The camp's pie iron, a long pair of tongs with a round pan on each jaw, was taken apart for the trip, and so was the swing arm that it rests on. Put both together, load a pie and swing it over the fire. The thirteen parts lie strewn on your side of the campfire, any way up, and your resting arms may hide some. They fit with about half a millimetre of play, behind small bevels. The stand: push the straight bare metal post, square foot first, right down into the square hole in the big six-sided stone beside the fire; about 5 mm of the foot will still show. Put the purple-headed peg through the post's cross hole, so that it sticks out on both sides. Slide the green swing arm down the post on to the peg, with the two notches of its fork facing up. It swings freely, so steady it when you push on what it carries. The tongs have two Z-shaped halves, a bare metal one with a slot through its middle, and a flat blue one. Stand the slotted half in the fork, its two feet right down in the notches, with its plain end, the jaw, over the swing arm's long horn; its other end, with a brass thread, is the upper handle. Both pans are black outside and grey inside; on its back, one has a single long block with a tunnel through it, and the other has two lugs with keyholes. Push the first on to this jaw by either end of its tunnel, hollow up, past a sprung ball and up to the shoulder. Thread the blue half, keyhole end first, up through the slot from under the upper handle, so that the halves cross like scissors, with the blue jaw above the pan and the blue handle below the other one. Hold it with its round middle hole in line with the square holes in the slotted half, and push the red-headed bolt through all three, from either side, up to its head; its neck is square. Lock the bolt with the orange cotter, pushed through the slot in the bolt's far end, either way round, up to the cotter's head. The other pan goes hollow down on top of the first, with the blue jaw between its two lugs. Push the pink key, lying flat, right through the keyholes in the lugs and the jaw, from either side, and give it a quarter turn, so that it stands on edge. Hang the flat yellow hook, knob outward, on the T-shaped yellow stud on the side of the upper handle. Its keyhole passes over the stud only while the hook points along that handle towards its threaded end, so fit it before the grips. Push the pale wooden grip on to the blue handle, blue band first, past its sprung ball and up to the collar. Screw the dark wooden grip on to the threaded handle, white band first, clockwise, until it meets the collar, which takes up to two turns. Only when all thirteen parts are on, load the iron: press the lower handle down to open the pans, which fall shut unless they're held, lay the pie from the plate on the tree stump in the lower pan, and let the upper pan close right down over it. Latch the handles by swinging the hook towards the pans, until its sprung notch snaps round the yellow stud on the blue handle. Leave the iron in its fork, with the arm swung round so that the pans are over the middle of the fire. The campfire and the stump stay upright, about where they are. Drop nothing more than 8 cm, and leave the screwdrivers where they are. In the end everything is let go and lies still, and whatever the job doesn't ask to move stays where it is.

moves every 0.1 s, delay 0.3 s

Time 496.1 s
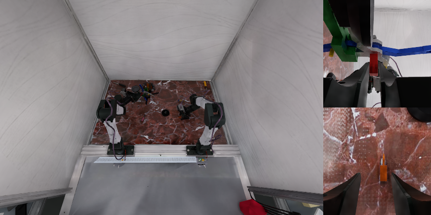C559 R547735370430569484479501598045 L461703411570498572494400503011

R496512504501499499500 L502499500
R494513502 L502499500
R494515500499498499500 L502499500
R495515498498498498500 L502499500
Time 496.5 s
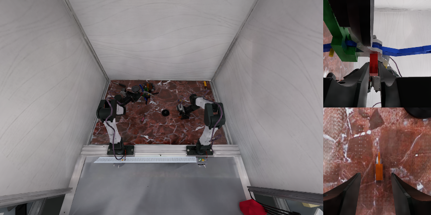C559 R547736372430571487480498598045 L461703411570498572494400503011

R496513497497498498500 L502499500
R498511497497499498500 L502499500
R498510497497499499500 L502499500
R499510498497499499500 L502499500
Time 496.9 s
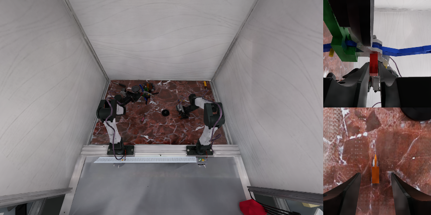C559 R546737373430571487479497598045 L461703411570498571494400503011

R499510498497499499500 L502499500
R499508498 L502499500
R499504500 L502499500
R499502501 L502499500
